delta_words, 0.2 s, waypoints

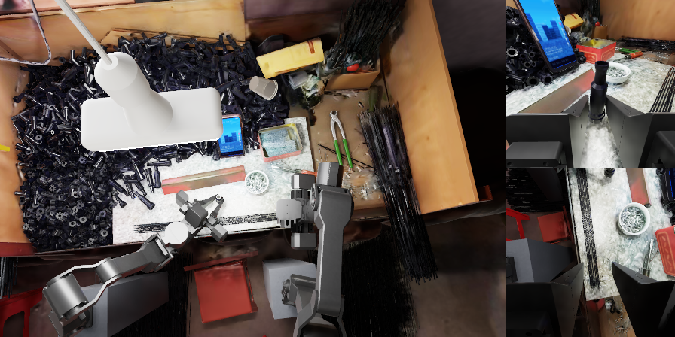R 105 876 97, -32 94 7, 2 -6 100, 34. L -105 962 144, 63 30 72, 75 0 -66, 17. Camera 1006, 0 97 24, 100 0 0

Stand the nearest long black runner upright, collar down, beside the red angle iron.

R right 0 open 1 L right 2 down 10 away 1 tipaway 1 close 5
